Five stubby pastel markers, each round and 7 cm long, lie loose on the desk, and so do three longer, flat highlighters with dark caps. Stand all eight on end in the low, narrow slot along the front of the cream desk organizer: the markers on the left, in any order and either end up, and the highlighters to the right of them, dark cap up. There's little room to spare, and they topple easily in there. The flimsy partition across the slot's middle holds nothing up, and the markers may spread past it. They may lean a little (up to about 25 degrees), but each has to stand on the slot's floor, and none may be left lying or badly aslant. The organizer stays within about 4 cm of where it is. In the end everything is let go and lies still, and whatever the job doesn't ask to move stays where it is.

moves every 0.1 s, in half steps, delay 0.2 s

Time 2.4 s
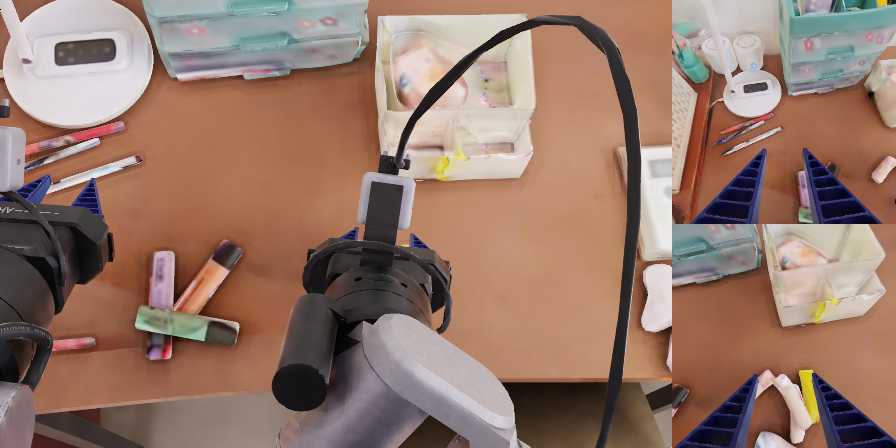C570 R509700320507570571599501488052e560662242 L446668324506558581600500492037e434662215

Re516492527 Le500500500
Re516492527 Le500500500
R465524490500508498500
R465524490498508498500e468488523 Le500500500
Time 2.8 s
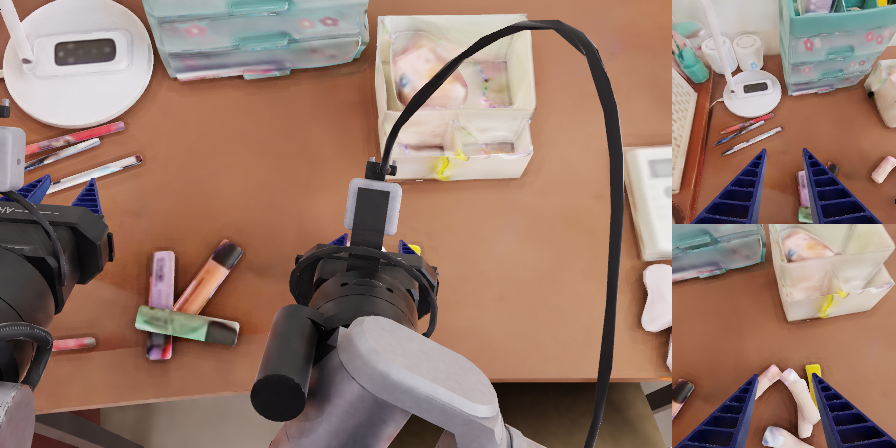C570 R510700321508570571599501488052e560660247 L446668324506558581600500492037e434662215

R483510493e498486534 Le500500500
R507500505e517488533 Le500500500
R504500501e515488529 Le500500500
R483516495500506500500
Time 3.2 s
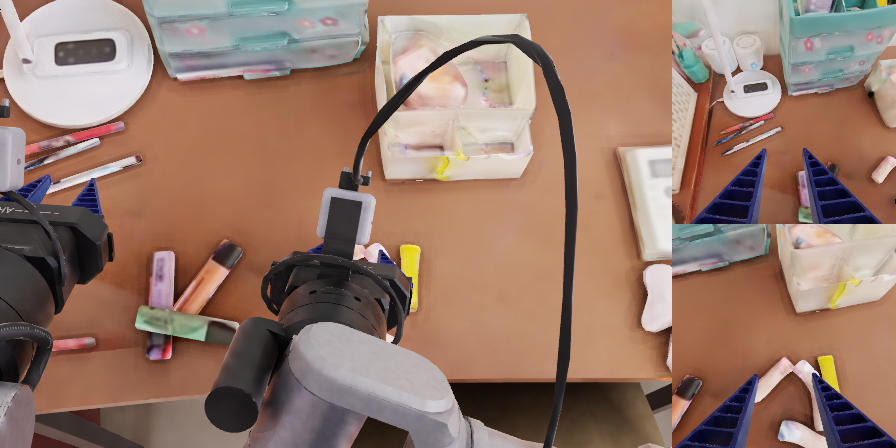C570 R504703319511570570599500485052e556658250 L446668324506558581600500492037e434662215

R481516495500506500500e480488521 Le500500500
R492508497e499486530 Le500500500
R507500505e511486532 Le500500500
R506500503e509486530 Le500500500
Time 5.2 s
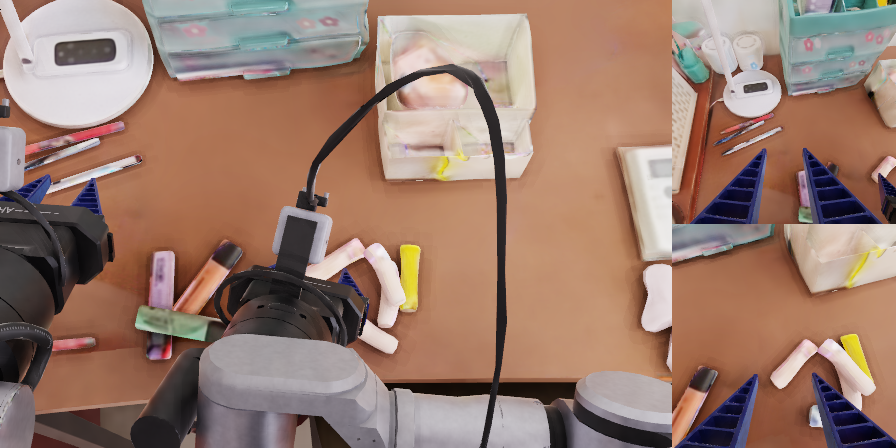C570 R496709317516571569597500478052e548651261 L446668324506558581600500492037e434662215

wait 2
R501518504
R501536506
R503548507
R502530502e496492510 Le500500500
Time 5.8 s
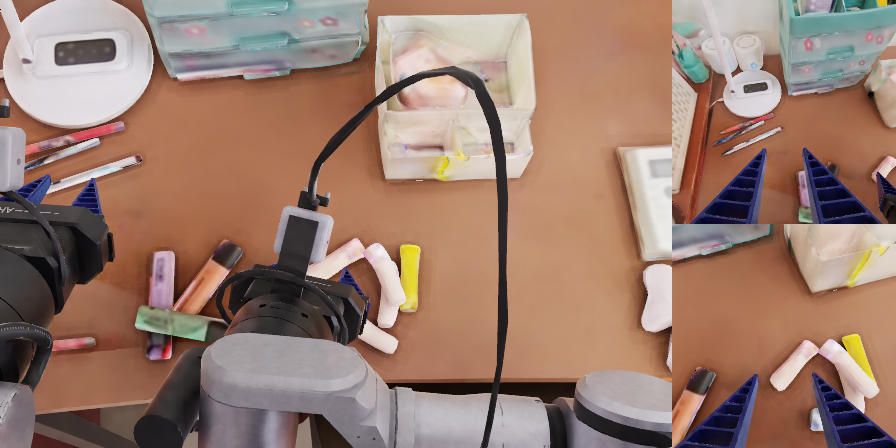C570 R496713318516571569597500478052e548651261 L446668324506558581600500492037e434662215

R504532503e496490511
R500532510
R503538505
R502520502
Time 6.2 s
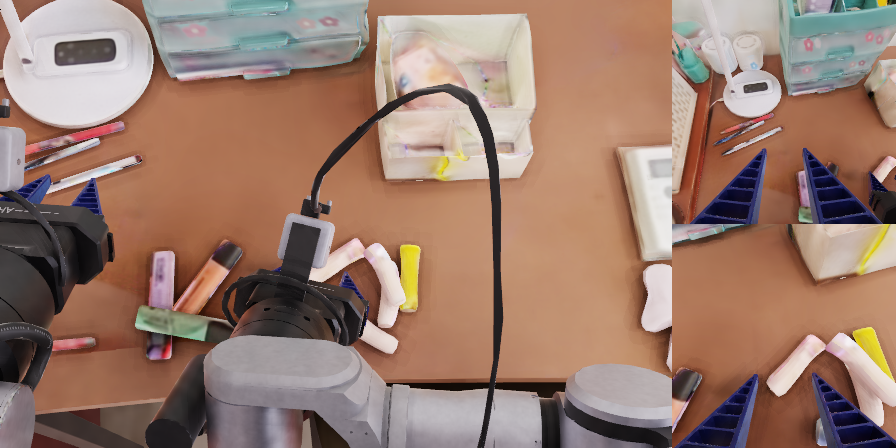C570 R497719319516571569597500477052e548650262 L446668324506558581600500492037e434662215

R502508498
R502504498
R502504498
R503504496
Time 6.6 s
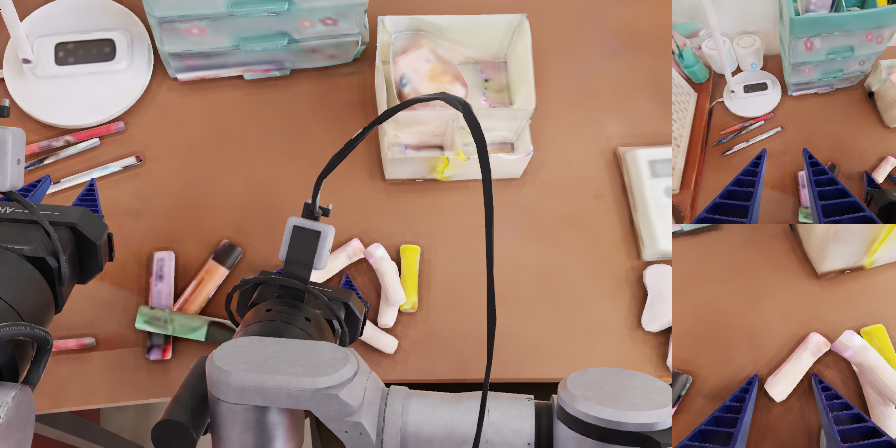C570 R496722319516571569597500478052e547651261 L446668324506558581600500492037e434662215

R503504496
R503504496
R500504498
R502504498500502500495
R503504496500502500495
R503504496498500500490
R501504496498500500490
R503504496498500500490
R503504496500500500490
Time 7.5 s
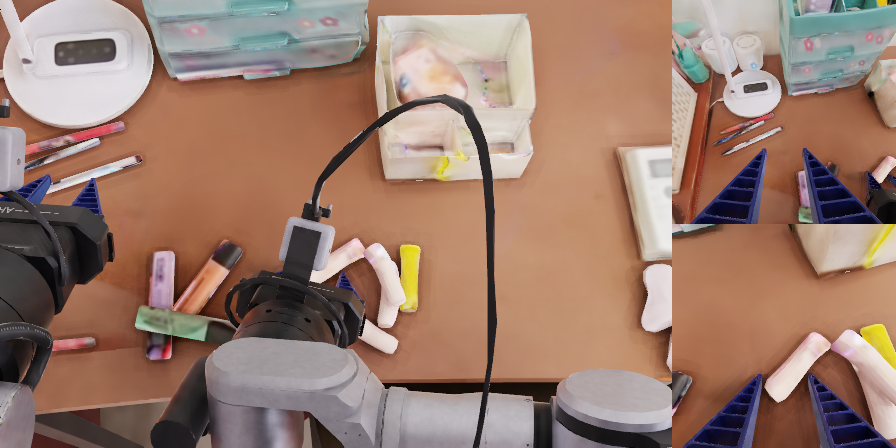C570 R496722319516570569597500477041e546651261 L446668324506558581600500492037e434662215

R502504498500500500490
R502504498498500500490
R501504496498500500490
R501504496498500500490
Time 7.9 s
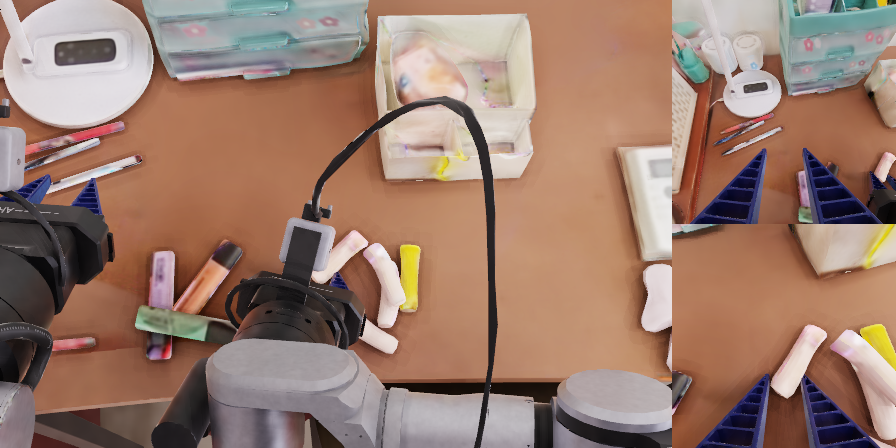C570 R497722319516570569597500477029e547651261 L446668324506558581600500492037e434662215

R503504496498500500490
R503504496498500500490
R503504496498500500495
R501504496498500500490
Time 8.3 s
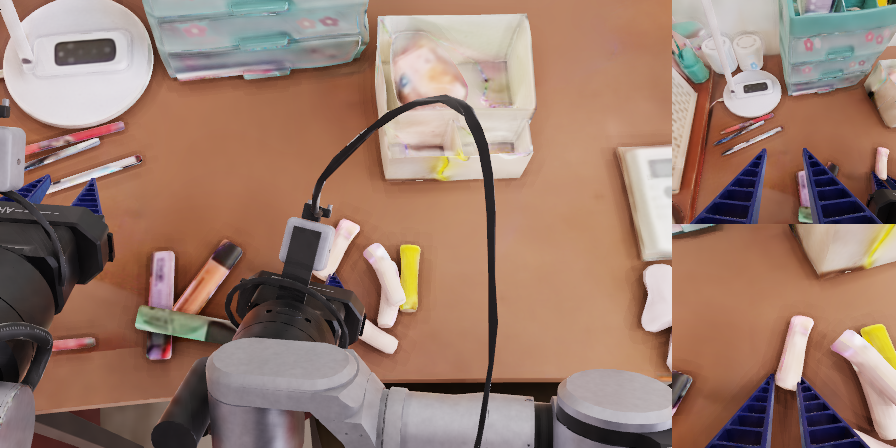C570 R496722319516570569597500477021e547651261 L446668324506558581600500492037e434662215

R501504496498500500495
R503504496498500500495
R503484496498500500495
R503466496500500500505
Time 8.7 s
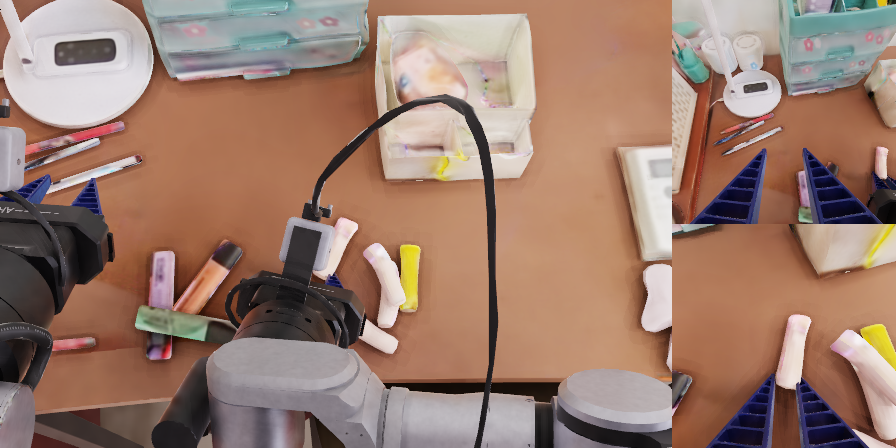C570 R496722319516570569597500477021e547651262 L446668324506558581600500492037e434662215

R497432506503504505500
R496410510504508511500
R504404523508528536500
R517410533513548557500e544496518
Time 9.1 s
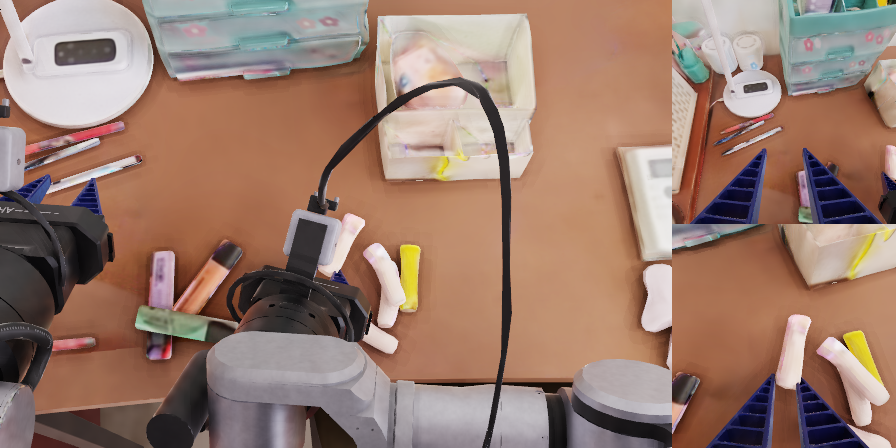C570 R498713319517571568597501475021e550650263 L446668324506558581600500492037e434662215

R526432539515560567500e548504504
R526448539516562572500
R530466540514564573500
R530476540512564575500
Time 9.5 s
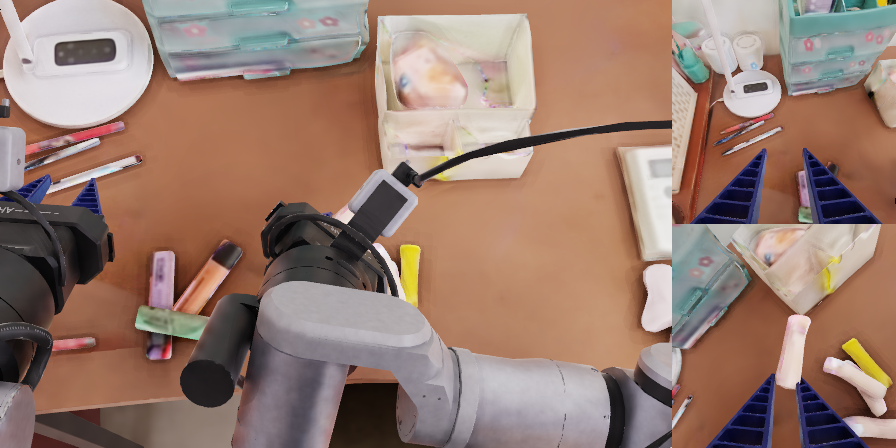C570 R502696327512570570565548441021e559651263 L446668324506558581600500492037e434662215

R534482540510566575500
R536486541510566575500
R532488540510564575500e516516466
R534490540508564574500e513512472
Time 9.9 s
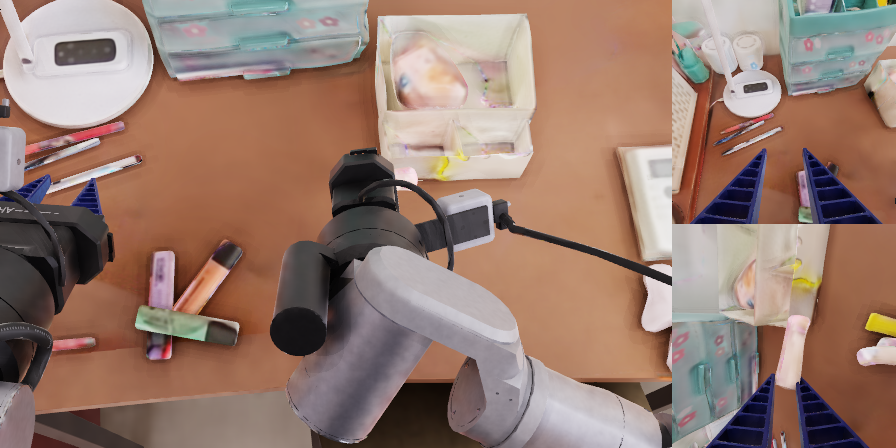C570 R508693334507570571505571429021e564656256 L446668324506558581600500492037e434662215

R533490542506564574500
R534490540503566576500
R536492541504564574500
R536492541502562571500e493506485
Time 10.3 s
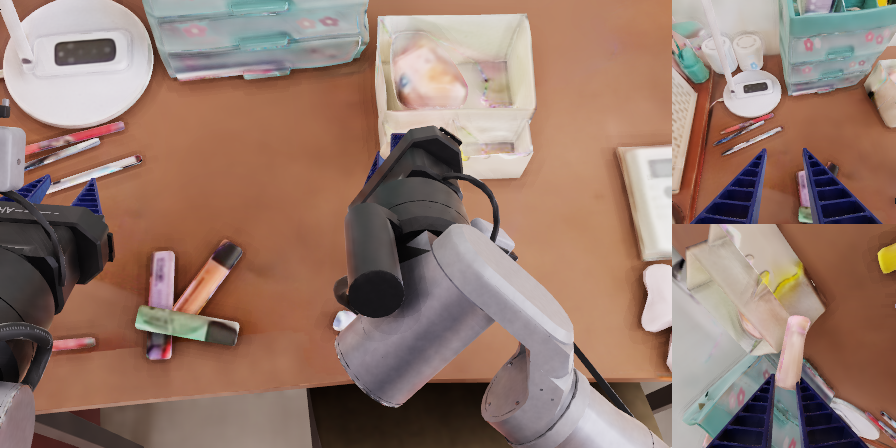C570 R515690344501570572428550452021e565660248 L446668324506558581600500492037e434662215

R531496532500552561500e500500498
R525490531502542549500
R517494521502530537500
R514496515500522524500
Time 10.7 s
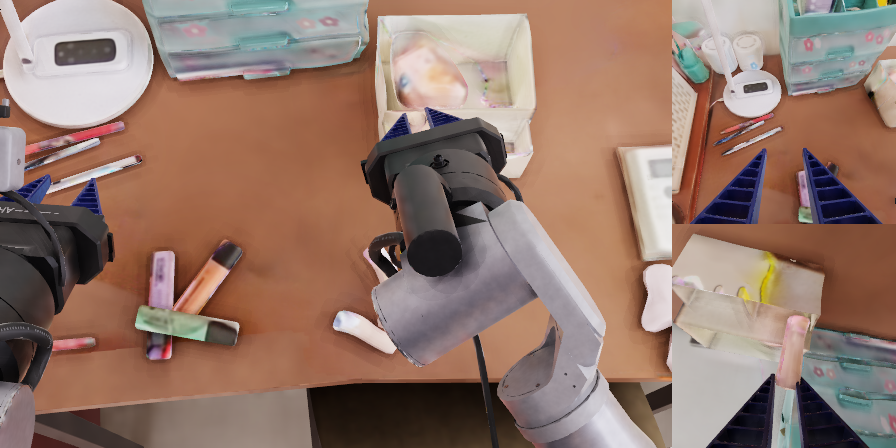C570 R521689351497569573401509488020e562661245 L446668324506558581600500492037e434662215

R509496510500512512500e514496515
R503494507e522496516
R499494504
R496496501
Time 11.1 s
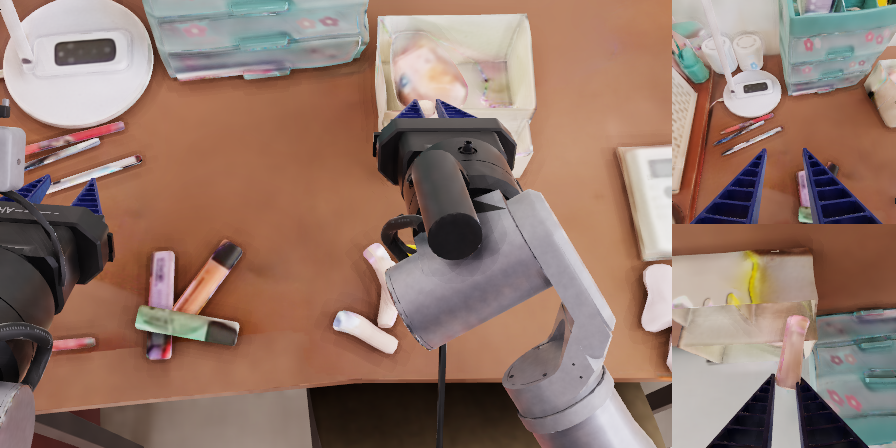C570 R524689353497569573400498497020e561661244 L446668324506558581600500492037e434662215

R498494502
R502496502
R502496502
hold
